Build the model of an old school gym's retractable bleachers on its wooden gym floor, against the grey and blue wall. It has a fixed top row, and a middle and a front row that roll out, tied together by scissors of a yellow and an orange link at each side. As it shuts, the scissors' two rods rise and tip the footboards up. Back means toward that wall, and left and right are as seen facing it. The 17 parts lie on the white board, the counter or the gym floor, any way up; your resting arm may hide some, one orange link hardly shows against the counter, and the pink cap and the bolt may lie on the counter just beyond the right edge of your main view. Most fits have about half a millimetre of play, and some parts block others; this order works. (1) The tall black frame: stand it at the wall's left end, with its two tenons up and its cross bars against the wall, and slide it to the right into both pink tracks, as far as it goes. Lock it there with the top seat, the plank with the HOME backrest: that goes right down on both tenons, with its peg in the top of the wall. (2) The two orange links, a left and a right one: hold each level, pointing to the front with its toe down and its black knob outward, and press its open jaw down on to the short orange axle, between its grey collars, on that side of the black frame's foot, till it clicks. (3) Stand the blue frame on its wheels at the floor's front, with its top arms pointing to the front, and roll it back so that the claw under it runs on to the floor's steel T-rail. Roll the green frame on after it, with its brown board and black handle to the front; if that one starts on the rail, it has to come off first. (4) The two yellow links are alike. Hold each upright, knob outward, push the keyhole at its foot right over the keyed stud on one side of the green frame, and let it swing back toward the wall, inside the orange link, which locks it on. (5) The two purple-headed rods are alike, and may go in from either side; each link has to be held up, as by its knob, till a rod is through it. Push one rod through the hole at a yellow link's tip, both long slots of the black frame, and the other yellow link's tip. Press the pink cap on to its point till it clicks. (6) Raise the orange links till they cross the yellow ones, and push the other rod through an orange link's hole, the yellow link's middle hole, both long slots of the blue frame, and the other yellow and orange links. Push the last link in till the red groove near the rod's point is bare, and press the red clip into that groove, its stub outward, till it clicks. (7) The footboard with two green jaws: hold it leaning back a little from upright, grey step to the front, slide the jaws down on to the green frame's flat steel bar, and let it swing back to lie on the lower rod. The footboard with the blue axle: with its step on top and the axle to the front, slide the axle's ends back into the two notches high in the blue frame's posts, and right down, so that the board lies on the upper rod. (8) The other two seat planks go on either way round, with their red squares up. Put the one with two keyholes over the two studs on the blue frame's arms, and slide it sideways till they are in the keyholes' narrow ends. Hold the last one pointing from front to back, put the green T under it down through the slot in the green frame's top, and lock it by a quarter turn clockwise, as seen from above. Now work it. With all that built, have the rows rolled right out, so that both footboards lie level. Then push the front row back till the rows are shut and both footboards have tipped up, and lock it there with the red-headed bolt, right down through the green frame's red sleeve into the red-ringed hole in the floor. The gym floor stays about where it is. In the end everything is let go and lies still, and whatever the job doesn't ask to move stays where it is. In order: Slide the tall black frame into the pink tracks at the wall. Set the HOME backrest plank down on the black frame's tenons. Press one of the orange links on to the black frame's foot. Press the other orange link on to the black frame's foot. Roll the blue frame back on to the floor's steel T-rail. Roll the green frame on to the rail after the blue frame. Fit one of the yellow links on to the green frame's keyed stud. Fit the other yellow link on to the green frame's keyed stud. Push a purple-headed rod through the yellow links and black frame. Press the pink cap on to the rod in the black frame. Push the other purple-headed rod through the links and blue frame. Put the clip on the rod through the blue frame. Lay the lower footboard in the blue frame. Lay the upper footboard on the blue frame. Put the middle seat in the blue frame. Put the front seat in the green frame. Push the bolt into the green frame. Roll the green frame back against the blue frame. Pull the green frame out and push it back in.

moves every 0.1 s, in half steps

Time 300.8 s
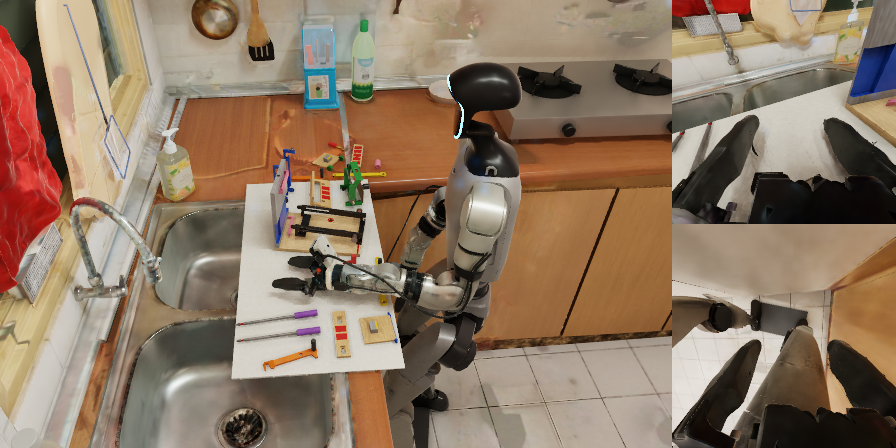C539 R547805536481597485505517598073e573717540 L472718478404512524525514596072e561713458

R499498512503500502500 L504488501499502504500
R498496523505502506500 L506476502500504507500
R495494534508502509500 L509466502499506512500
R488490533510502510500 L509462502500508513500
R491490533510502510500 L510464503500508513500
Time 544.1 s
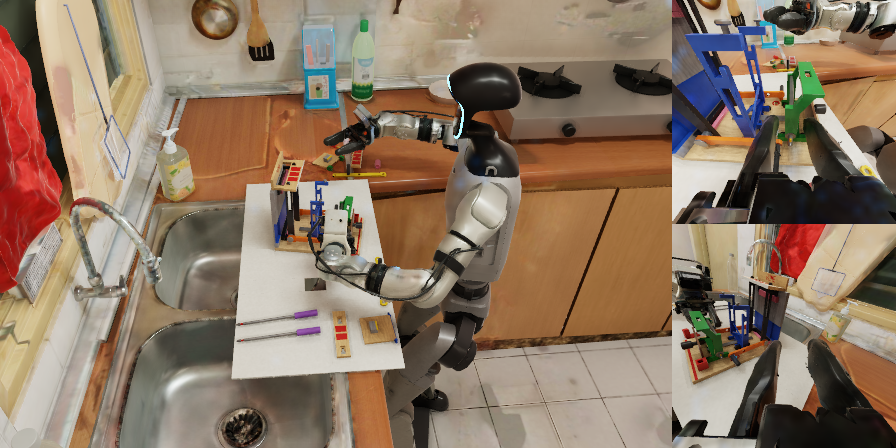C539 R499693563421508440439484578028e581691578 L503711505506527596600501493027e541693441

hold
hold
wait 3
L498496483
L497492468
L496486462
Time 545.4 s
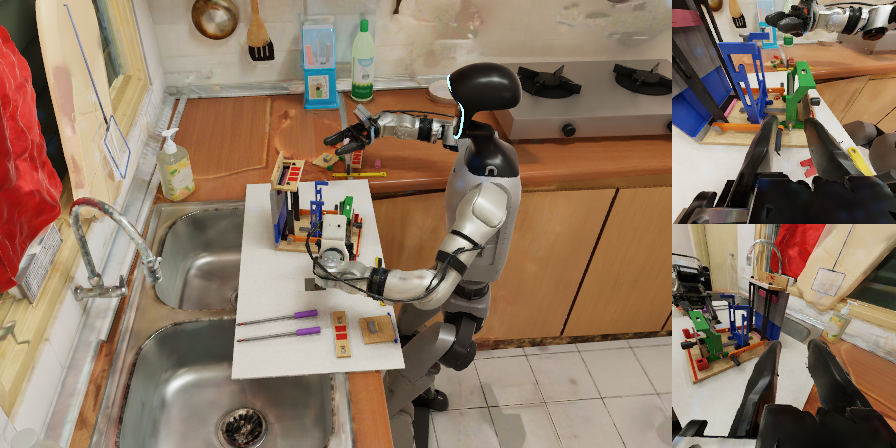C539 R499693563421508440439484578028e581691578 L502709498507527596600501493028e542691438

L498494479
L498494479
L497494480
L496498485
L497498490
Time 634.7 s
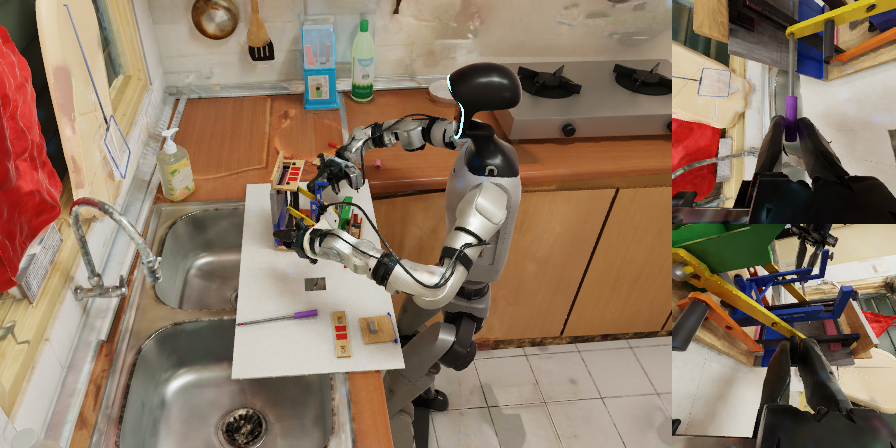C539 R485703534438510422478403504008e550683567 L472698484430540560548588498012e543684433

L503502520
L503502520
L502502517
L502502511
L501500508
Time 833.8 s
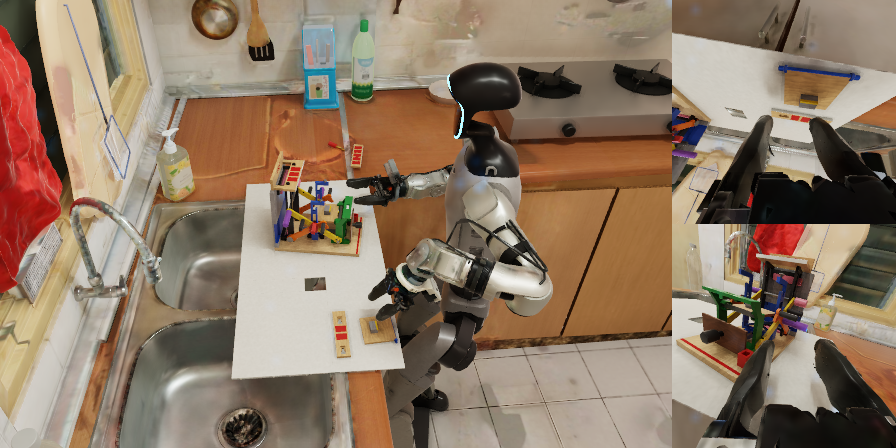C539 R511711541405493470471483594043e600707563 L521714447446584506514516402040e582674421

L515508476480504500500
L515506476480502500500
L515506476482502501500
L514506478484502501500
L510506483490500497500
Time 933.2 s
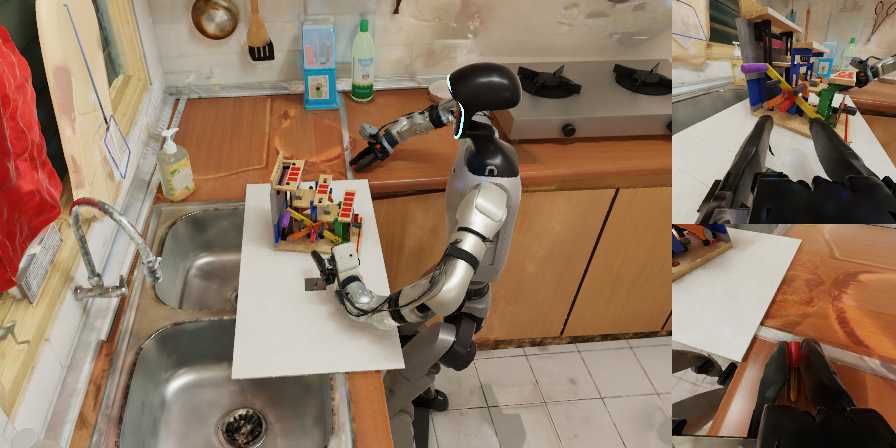C539 R516725590424559473469503595013e587674582 L495710487457500590590497543040e547685431

R501500506
hold
R500500503
R502504501
R500504500
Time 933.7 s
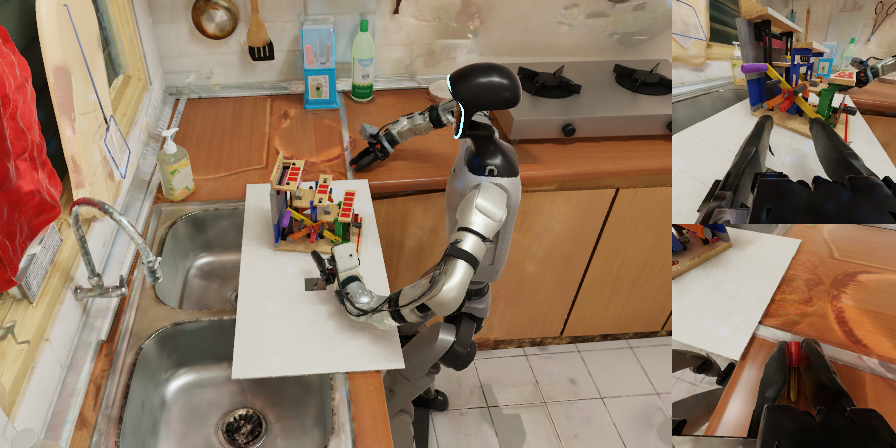C539 R516726590423558473469503595013e587675582 L495710487457500590590497543040e547685431

R500504500
R499506502
R499504502
R499504502
R502504501
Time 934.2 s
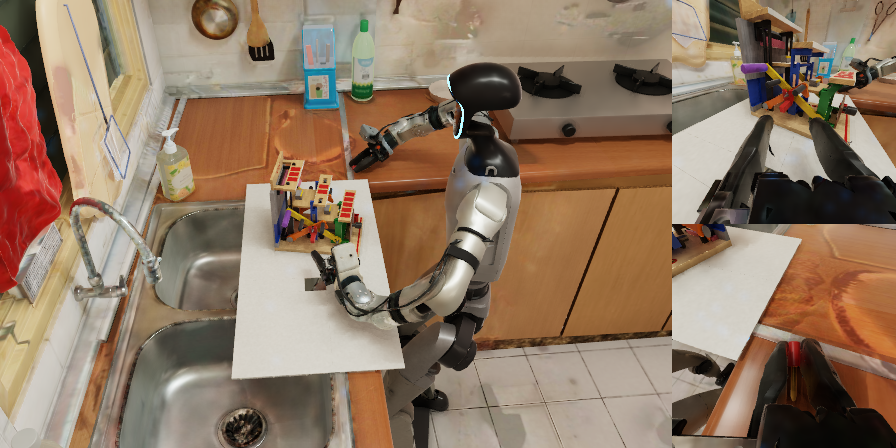C539 R515726590423558473469502595013e586675582 L495710487457500590590497543040e547685431

R502504501
R502504501
R503504500
R503506500
R500500500
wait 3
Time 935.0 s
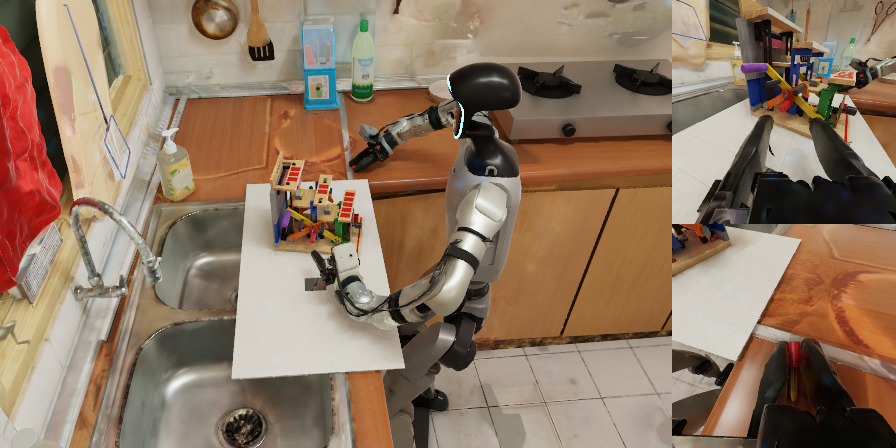C539 R515726590423558473469502595013e586675582 L495710487457500590590497543040e547685431

hold
R500500500500500500515
R502500501502500501515
R499500502502500501512
hold
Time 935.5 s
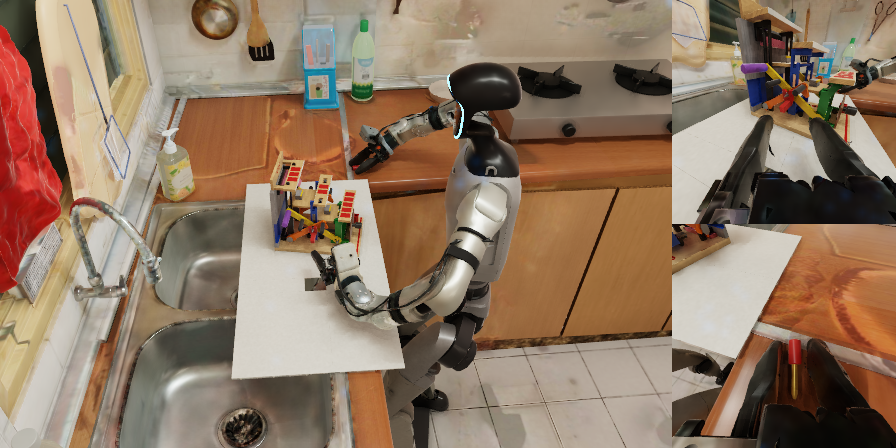C539 R516727590424559473469503595026e586675582 L495710487457500590590497543040e547685431

R497496500
hold
hold
hold
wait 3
R502496501503500490500
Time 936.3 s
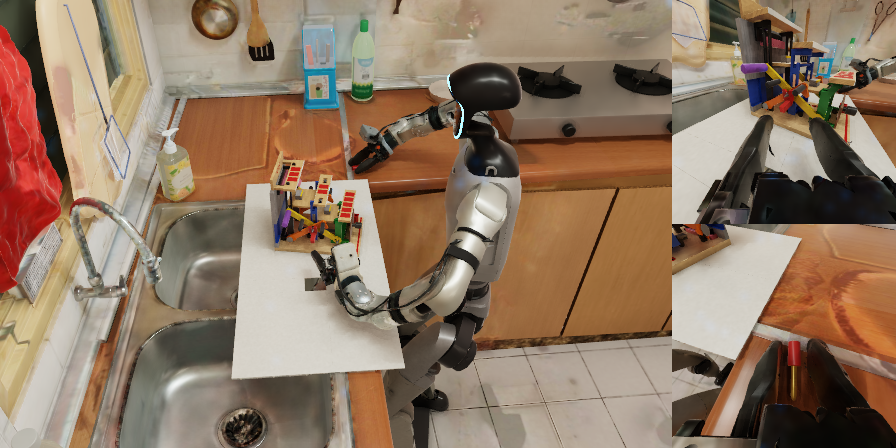C539 R516727590423558473468502595026e586675582 L495710487457500590590497543040e547685431

R502492501505500476500
R504496501509500464500
R508506499511500456500
R514514501513500452500
R514514501514502451500
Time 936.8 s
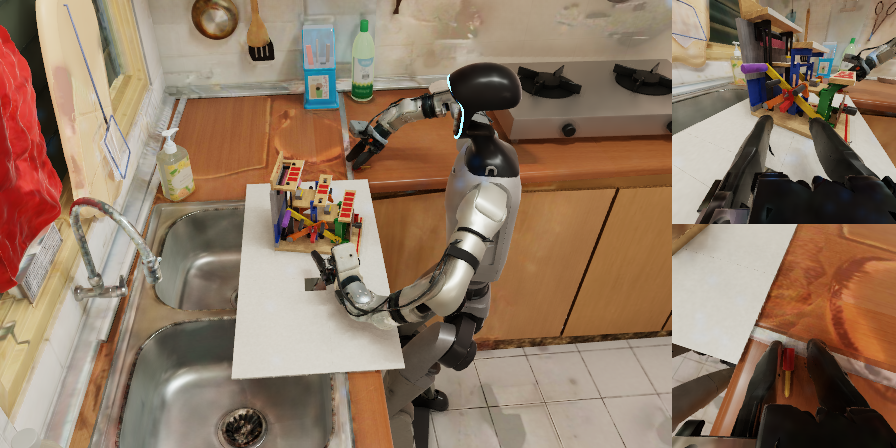C539 R514723591439577479469501595026e582671582 L495710487457500590590497543040e547685431

R517518500513502450500
R516516502513502450500
R520518507515502449500
R519514512517504450500
R520516510517504450500
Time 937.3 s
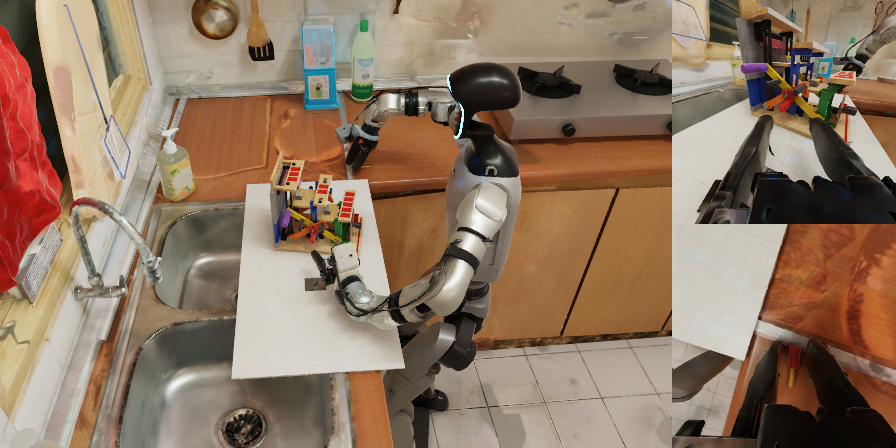C539 R515724589468594487468502595026e570672581 L495710487457500590590497543040e547685431

R520514513518506449500
R518512513516504452500
R516508515516504455500
R515506516516504462500
R512504514515504466500
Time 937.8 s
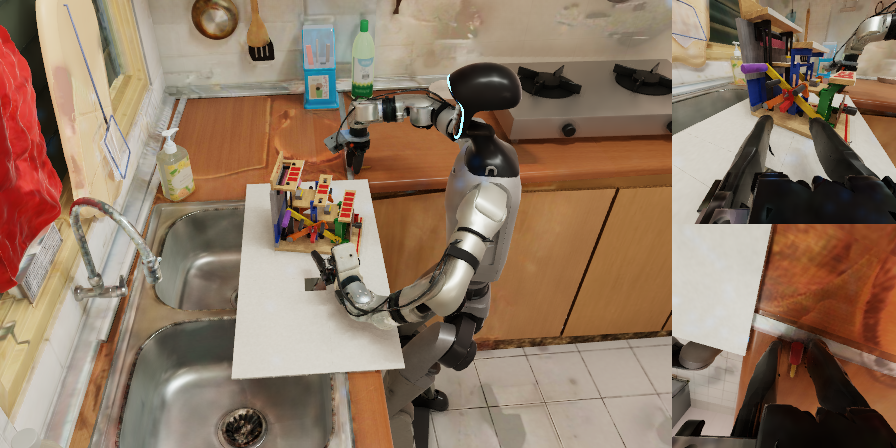C539 R517726590499600496469503595026e556671575 L495710487457500590590497543040e547685431

R509500512511504478500
R504498511508502489500
R502496507
R497494500
R496494499
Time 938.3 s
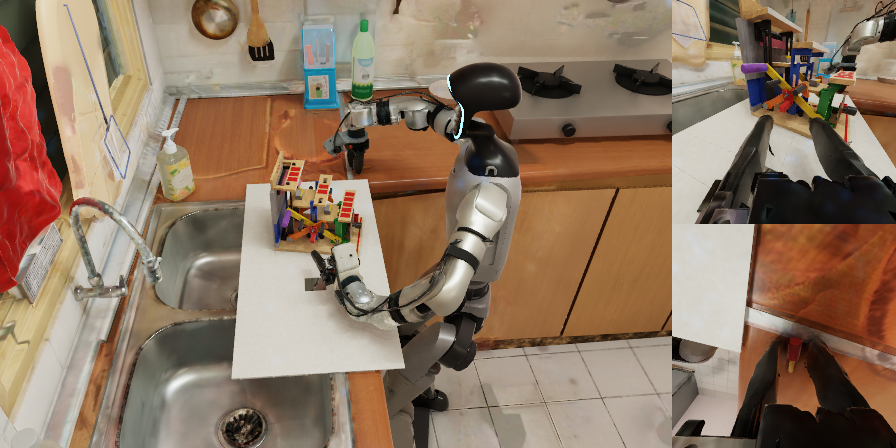C539 R518726591506600499470503595026e553672573 L495710487457500590590497543040e547685431

R496494499
R497496500
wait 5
R500502500
R498504499
R500506500
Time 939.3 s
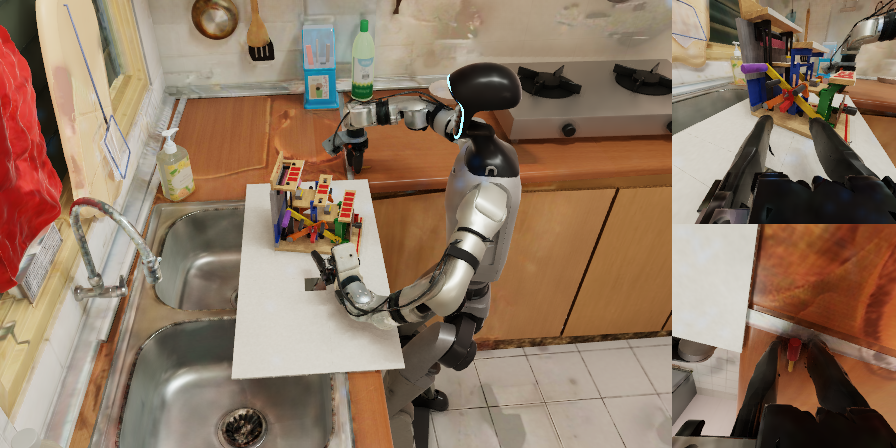C539 R517726591506600500469502595026e553671572 L495710487457500590590497543040e547685431

R500504500
R502504501
R503502502
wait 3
R502502501499502502474
R500502500499500502474
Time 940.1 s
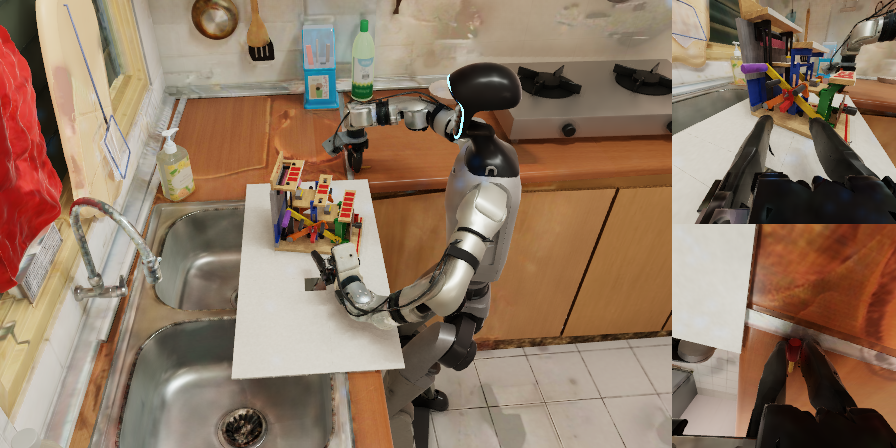C539 R518726591506600500470502595013e553671572 L495710487457500590590497543040e547685431

R498500499499500502487
R500500500500500500488
R500500500500500500488
R500500500500500500488
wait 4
R500476500 L519478504494512508491
R500450500 L537456510488526516491
R496456492495496504490 L542456517487530518494
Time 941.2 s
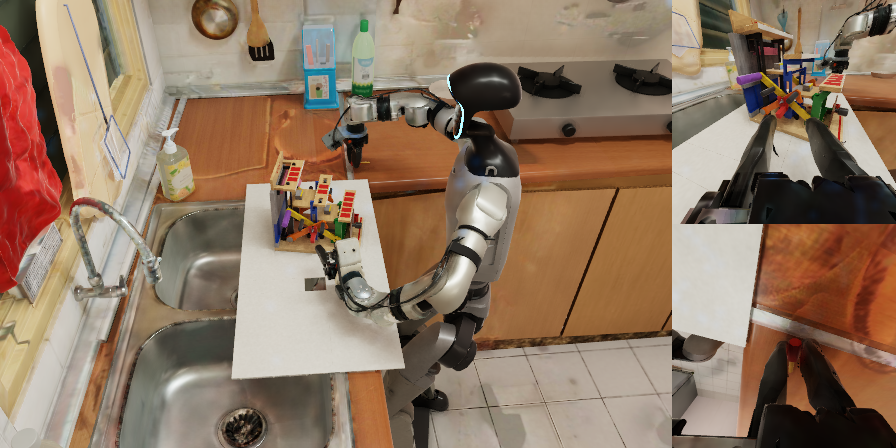C539 R517721591504600499470502595012e553669573 L498706487464502593593504536031e547681429

R497478488491492506490 L538470519489526512500
R493492482486488509490 L532480517490520510500
R488492476483488512490 L532480514490518510500
R484494471484486515490 L532484514490520513500
R481492466484484515490 L532484514489520514500
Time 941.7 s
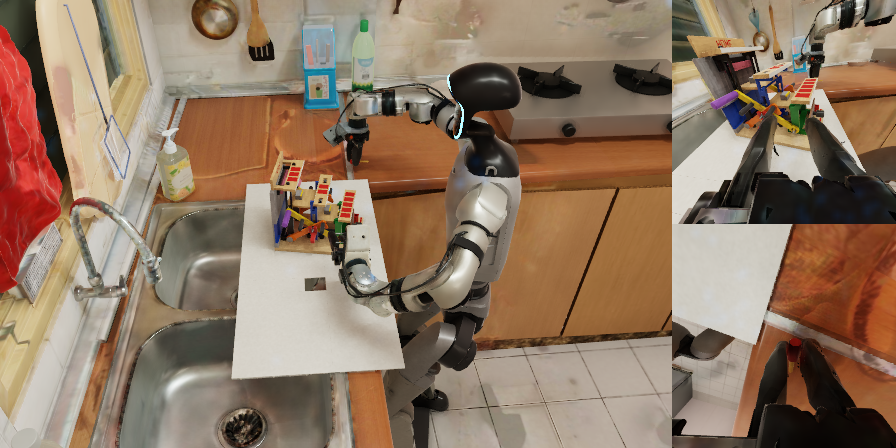C539 R516719588499600492464507593012e556668575 L504701490476506597597513523030e548676427

R479492464484482518490 L529484514488520516500
R483492470486486515490 L524486511490516513500
R484492468489486514490 L522488511490514513500
R481490466489486514490 L520490510490514513500
R482490464490484517490 L523488510489514514500
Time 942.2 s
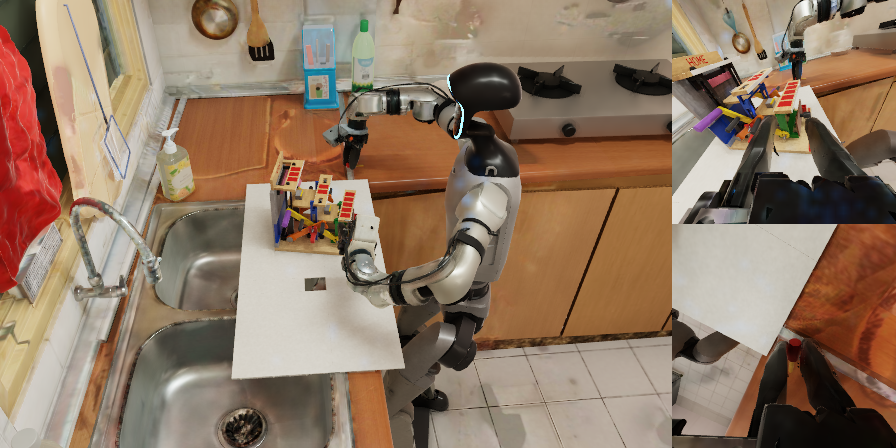C539 R513718582489598482453511588012e559668576 L510698493489513599597525508030e548672427

R480490463490484517490 L523490510491514516500
R486490472493488512490 L517492508493510512500
R484490471493490512490 L512492507494510511500
R487490470492490514490 L512492507493510512500
R485490464491488516490 L515492506491512516500
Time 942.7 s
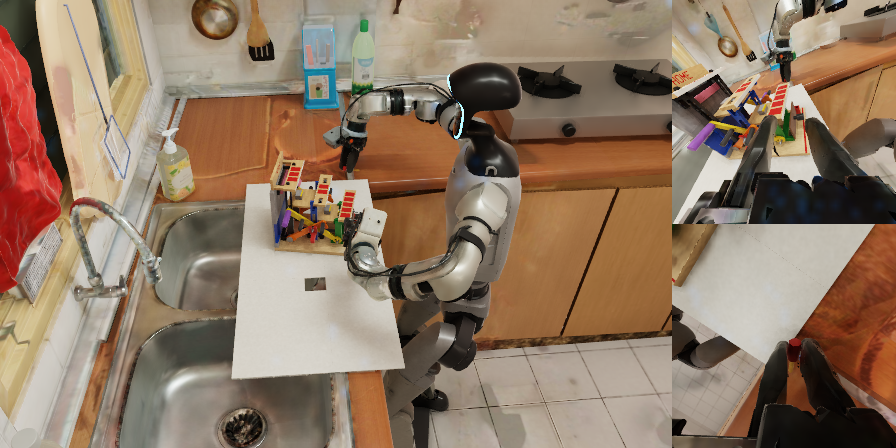C539 R510718576482596476445510583012e561668578 L513697494496518598594534498030e548670427

R483486462490486517490 L517494508491512516500
R484488468492488514490 L514494505493510512500
R487486468492490517490 L512494507493508512500
R488486466492490517490 L511494506492508514500
R488484459491488518490 L512494507492510517500
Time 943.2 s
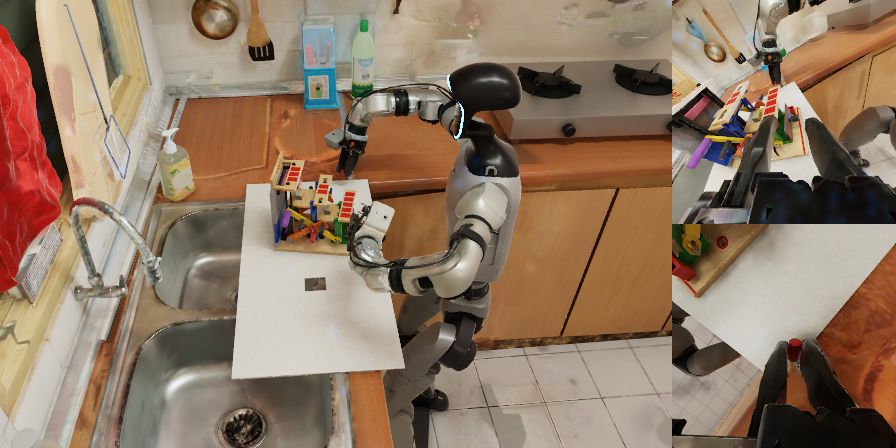C539 R508717570475592470438508578012e563669579 L517696495502523597590542488030e548668427

R485482459491488518490 L512496507492510517500
R488484466492490517490 L511496506494508515500
R489484467491490518490 L511496506494508515500
R491482466491490518490 L509496504492508517500
R490478460490490520490 L511498506492510517500
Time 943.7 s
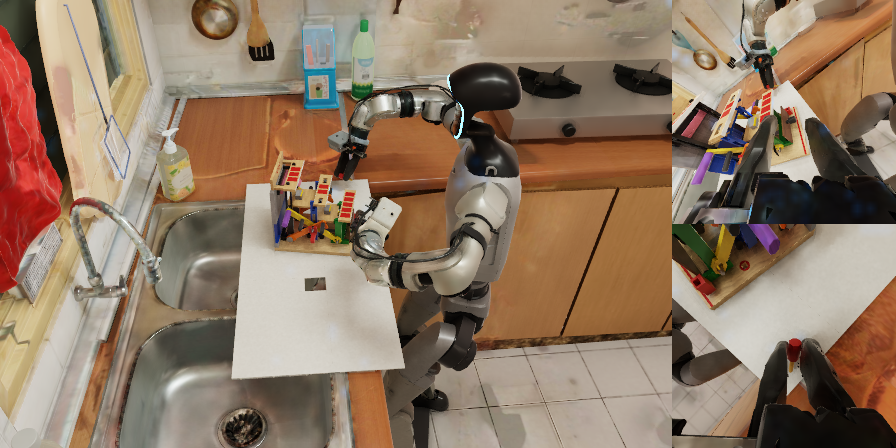C539 R506715563467588464432505573012e566670580 L519696497506529596583551480030e548667427

R490478460489490522490 L509498504491510518500
R491482468491492518490 L506498505493508512500
R492480467490492520490 L506498505492508514500
R493476465489494522490 L508500506492508517500
R496476462488494523490 L509500504490510520500
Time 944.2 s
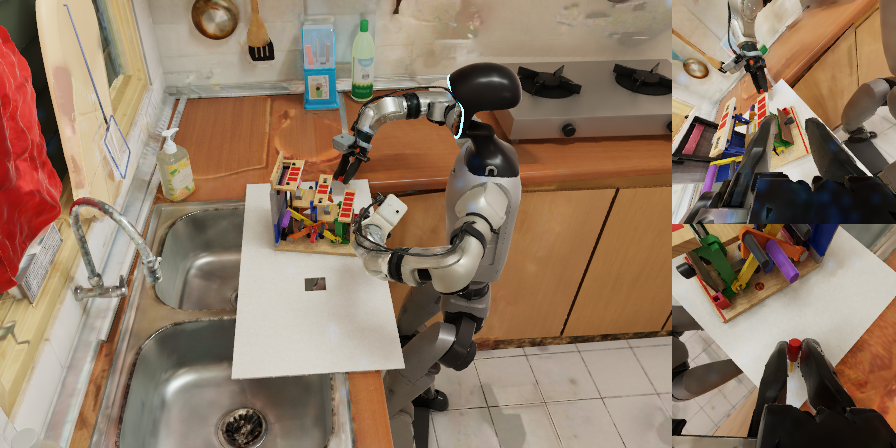C539 R506714558460582458429501570012e569671581 L521696498508535593577558472030e548666427

R494474461488492523490 L509500504493508520500
R495472459486494525490 L506502505492508521500
R499472462485496526490 L506504505490510523500
R498468459483496530490 L506504505489510524500
R497472468486496522490 L505502504491508518500
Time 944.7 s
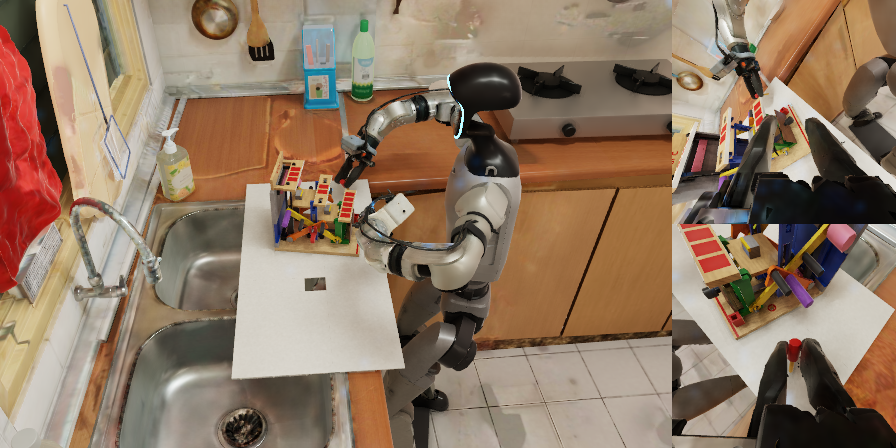C539 R506711550448569450427495568013e574672582 L523696498509544590563567461030e548664427

R495470469484498525490 L504504505490508523500
R498472469480502527490 L504506505490510527500
R500474470481502526490 L502508504489510524500
R496468465476502529490 L501512506488510529500
R495470466469506532490 L500516507485510534500
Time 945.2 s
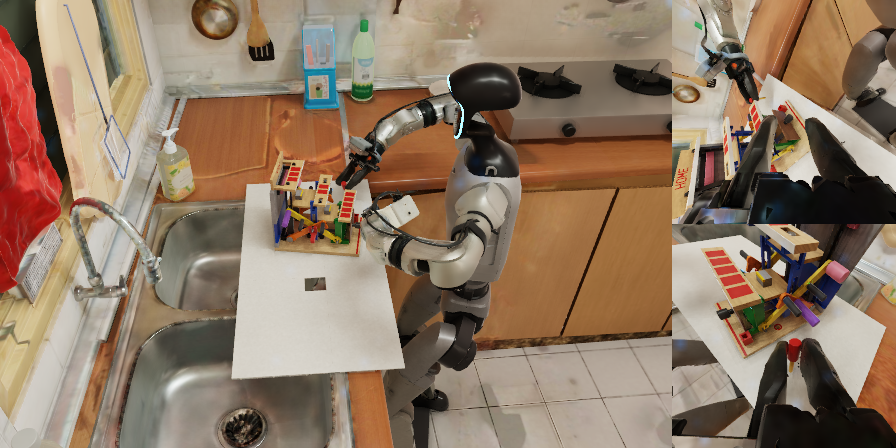C539 R506709544437553443430494571013e579674582 L524698499507553585547573451030e547663427

R495472466465510531490 L498520509483512540500
R491468466463510533490 L494522508482512541500
R489470464461510529490 L490526507483510542500
R489476472464512525490 L488526509486508539500
R492480481474508518490 L490518507490504530500
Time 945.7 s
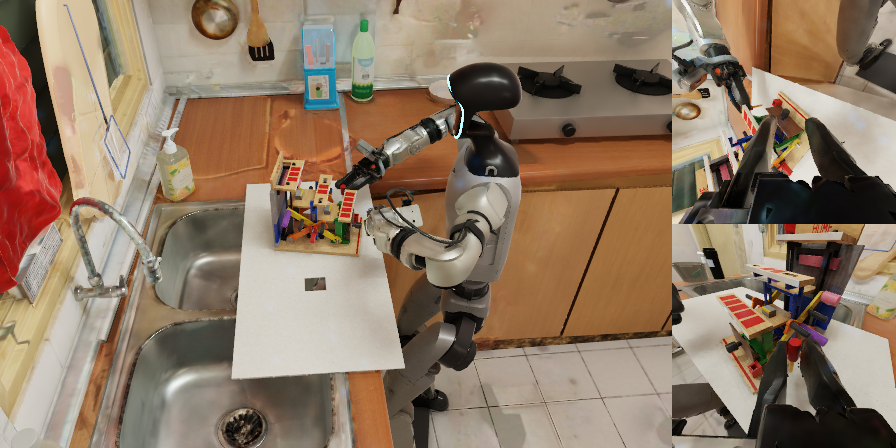C539 R505707537425525439437502578013e581681582 L523704501497564577520576438030e546663428

R496486492489504512490 L488516509491502526500
R498492499496502505490 L488516509492502524500
R501494498 L488516509494502525500
R501496498 L490514507494502521500
R502496497 L491514508496500519500e494520501
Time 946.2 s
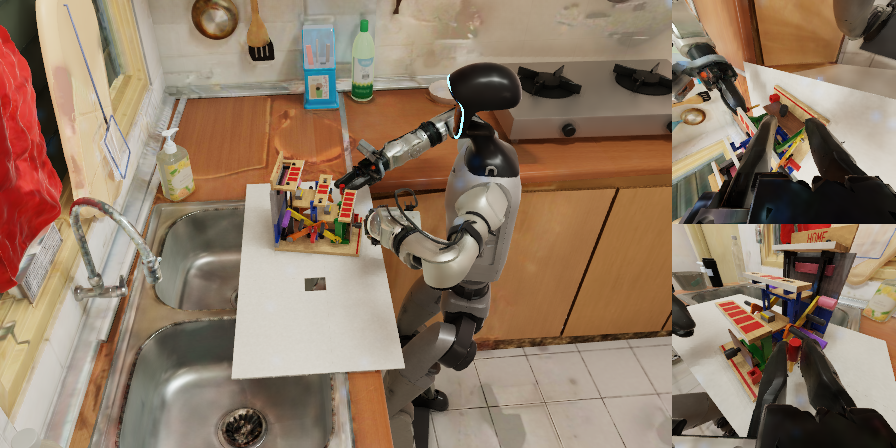C539 R504706537423521440439503579013e581683581 L521707502487567574507575434030e545665428

R501494496 L493512510497500518500e493522502
R500494497 L490508510497498518500
R500496497 L487502510497498518500
L491506508498498516500
L494508508498500513500
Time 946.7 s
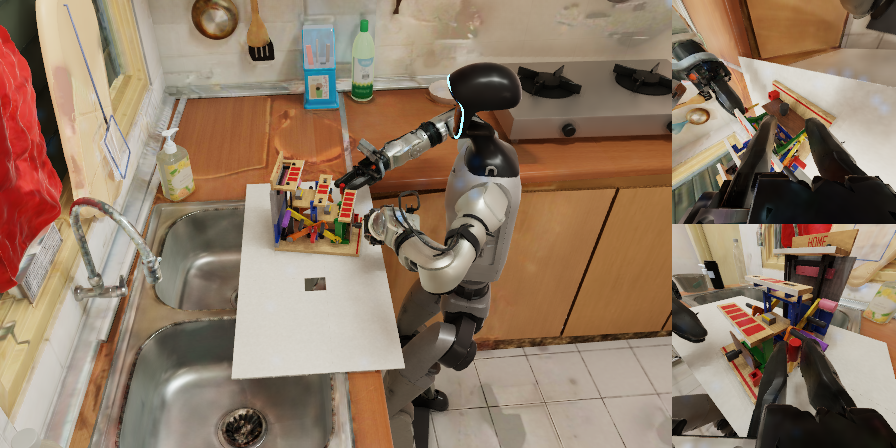C539 R504705536423520439438503579013e581683581 L520709504479566572499573432030e544668429

L496508505498500509500
L498504506500500507500
L498504506500498507500
L498504509501498508500
L498502506501498508500
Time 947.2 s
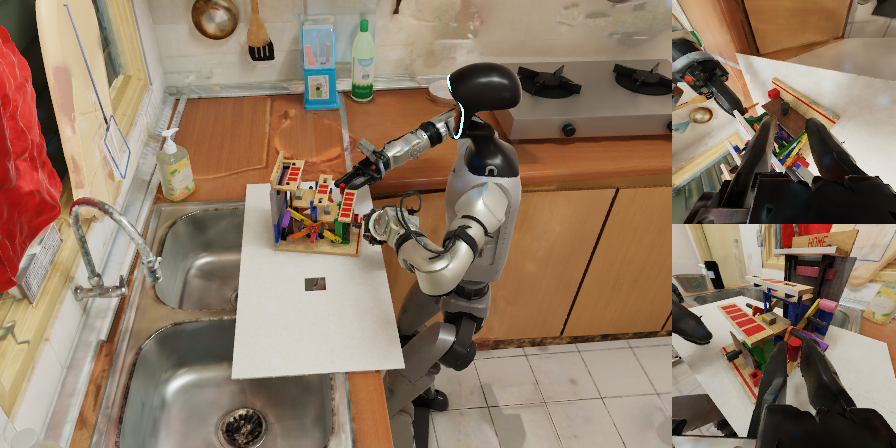C539 R504705536423520439438503579013e581683581 L519709505474565572495573432030e543670429

L498502506500500507500
L500502507501500506500
L500502507501500506500
L500502507501500506500
L500502507500500507500
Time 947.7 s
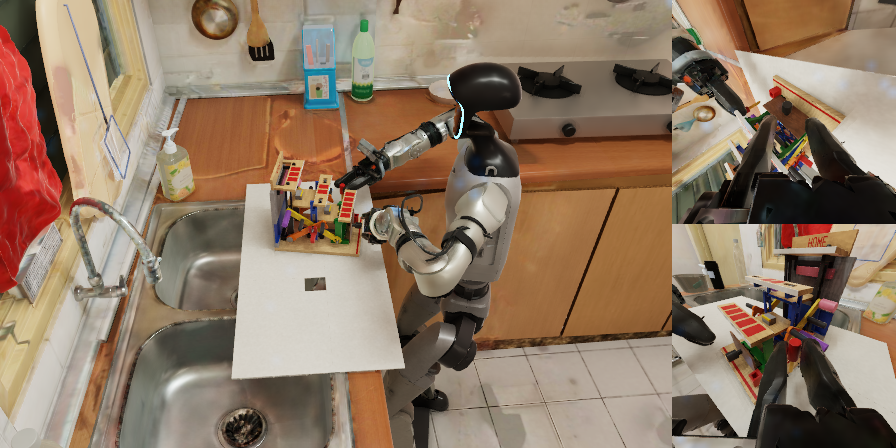C539 R504705536423520439438503579013e581683581 L518710507471563572492573432030e543672430

L500502507501498506500
L501502506501498506500
L501502506501500506500
L500502507501500508500
L500502507501500506500e500520503
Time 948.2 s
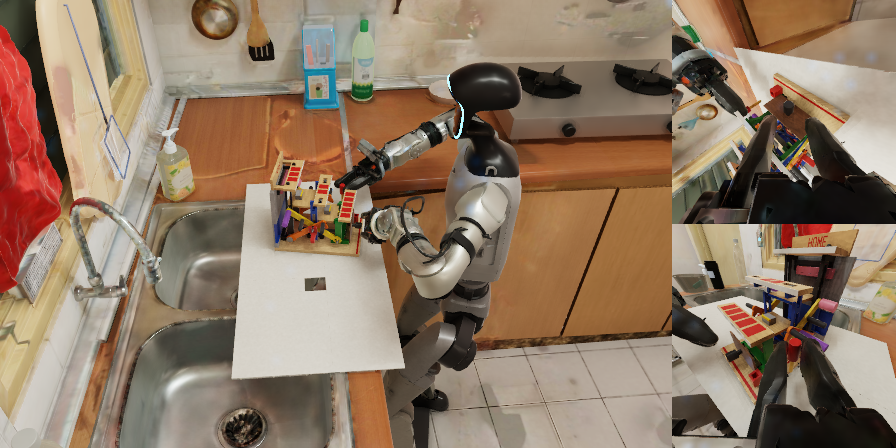C539 R504705536423520439438503579013e581683581 L518710508467562571490573432030e542673431

L501502506
L500496503
L497496500
hold
hold
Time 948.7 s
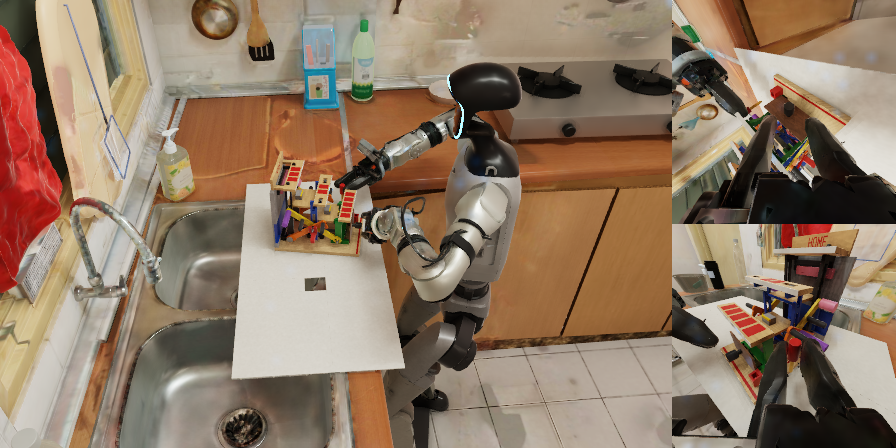C539 R504705536423520439438503579013e581683581 L518710508467561572489573432030e542675431

hold
L493508512500498503500
L489514522
L484518521500494503500
L486514509498494503500
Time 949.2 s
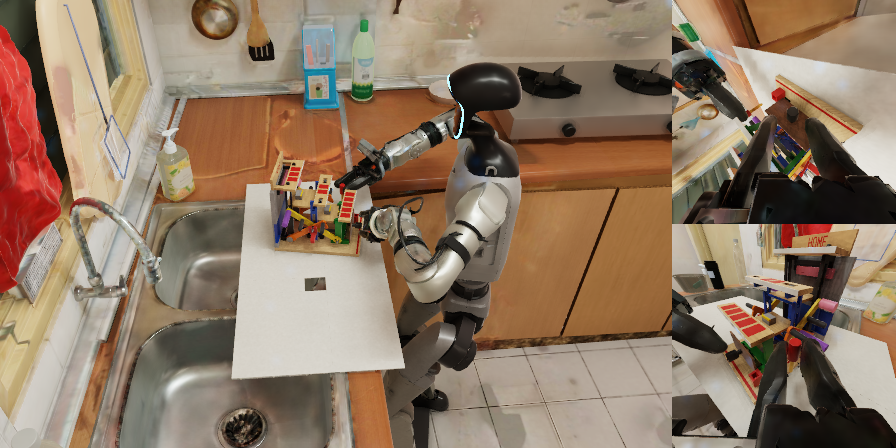C539 R504705536423520439438503579013e581683581 L517712511465560572489573433030e540679433

L488512509
L491512508
L492510511
L492510511
L492510511
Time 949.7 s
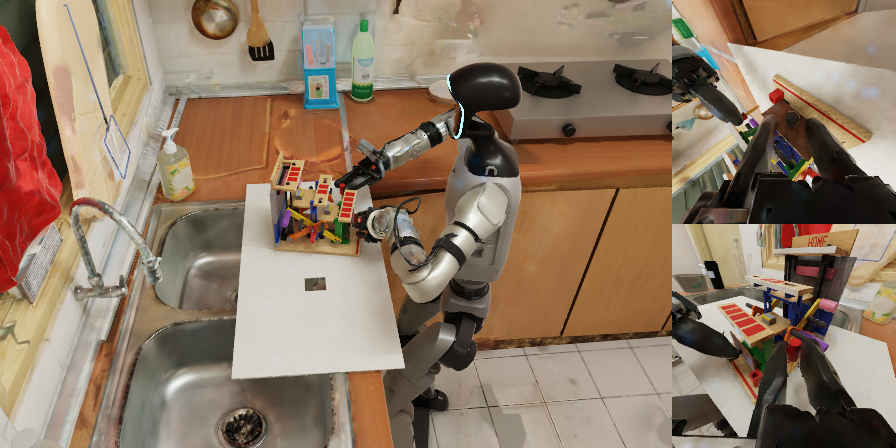C539 R504705536423520439438503579013e581683581 L515714513464561571489573432030e539681436

L492510511
L492508507
L495504504
hold
hold
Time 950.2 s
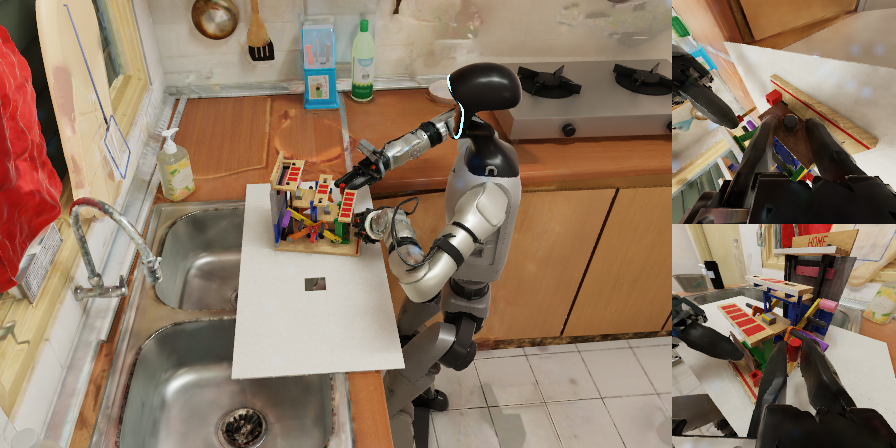C539 R504705536423520439438503579013e581683581 L514716514464561570489572432030e538683437

L500498503
L500496503
hold
hold
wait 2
L502500501503502500470
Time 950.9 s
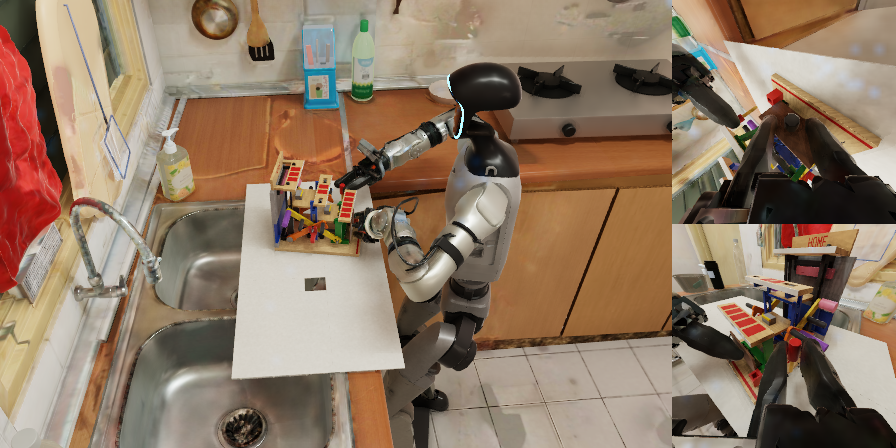C539 R504705536423520439438503579013e581683581 L514716515463561571489573432024e538683437

L502500501503502500470
L503502500500500500484
L500502500500500500486
L500500500500500500486
L500500500500500500486
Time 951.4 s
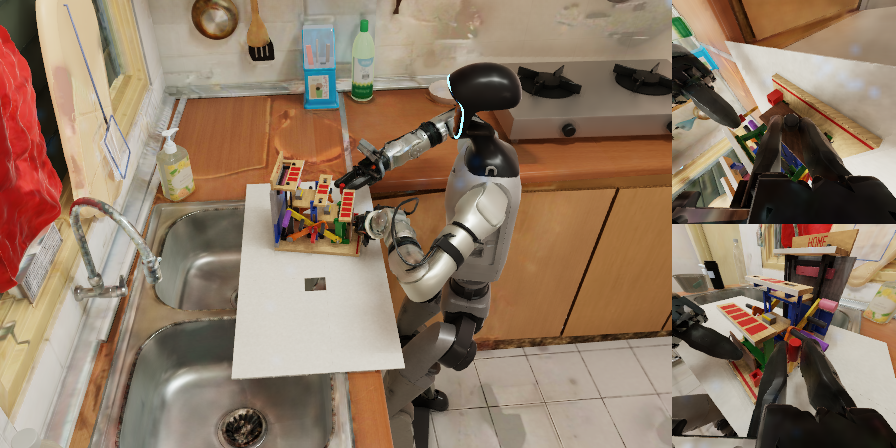C539 R504705536423520439438503579013e581683581 L514716515464560571489573432015e538683437

L500500500
L500500500
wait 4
L503500500
hold
hold
L503500500
L504500501
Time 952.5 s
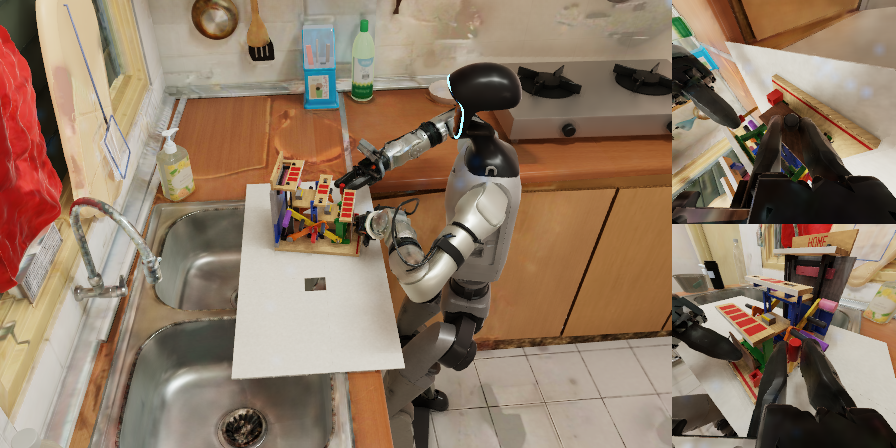C539 R504705536423520439438503579013e581683581 L514716515463560571489573433015e538683437

L506500499
L504500501
hold
L500500500
hold
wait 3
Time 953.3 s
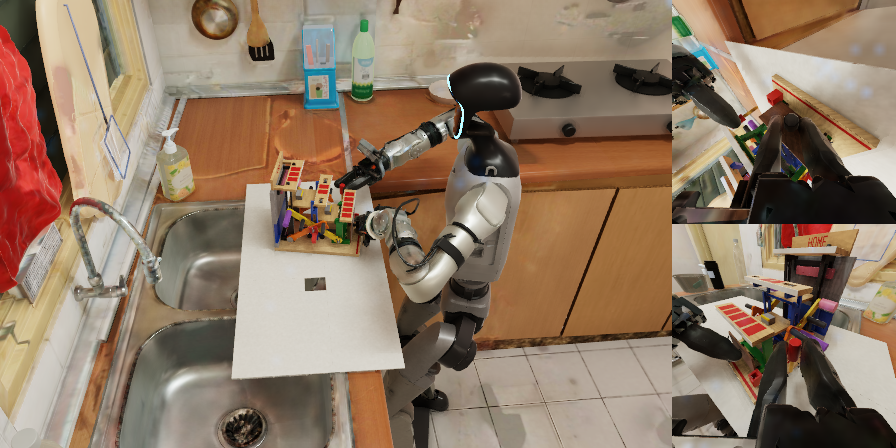C539 R504705536423520439438503579013e581683581 L514716515463560571489573432015e538683437

L496500499
L494500501
L493500500
L492500501
L489500502
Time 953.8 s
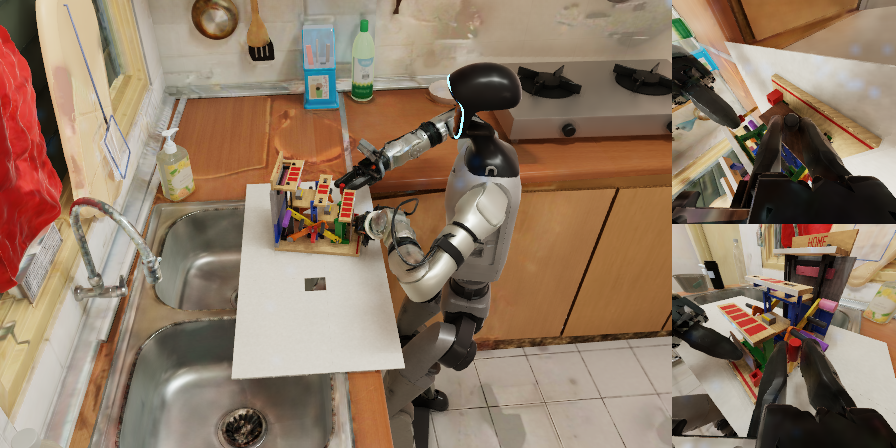C539 R504705536423520439438503579013e581683581 L514716515464560571488573432015e538682437

L483500502
L480500503
L500500500
L500500500
hold
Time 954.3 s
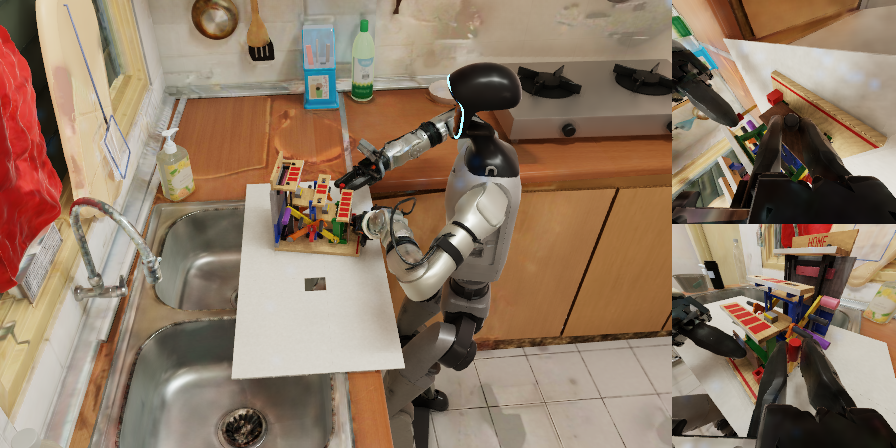C539 R504705536423520439438503579013e581683581 L513716515464560571488573432015e537682437

hold
hold
L496500499
L494500498
L491500498
